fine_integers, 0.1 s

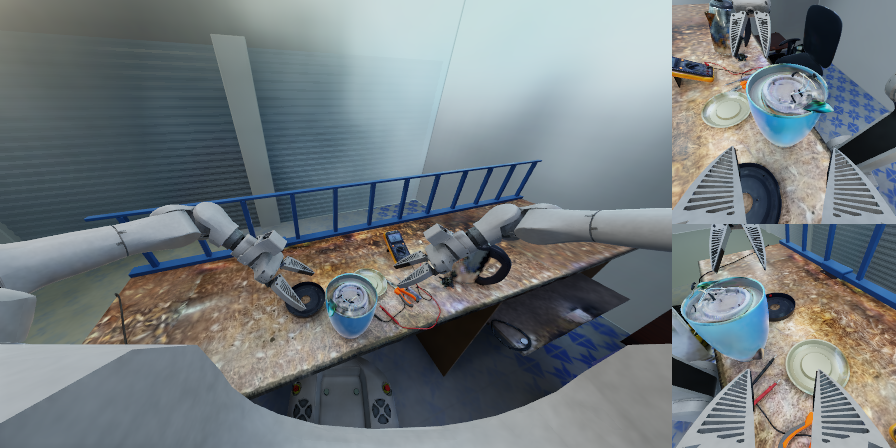R 232 -194 154, 7 72 -69, 99 -15 -5, 80. L 162 118 172, -8 -71 -70, -100 9 2, 118. Base. Camera -219 26 656, 84 0 -54, 0 -100 0
23159,-19406,15441,-18922,-15946,-7541,7965,16167,11825,17196,16579,-18115,6829,11822,0,0,0

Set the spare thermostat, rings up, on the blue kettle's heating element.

25601,-21075,14781,-20367,-14623,-7931,7991,16257,11829,17259,16580,-18119,6838,11968,-1,0,1
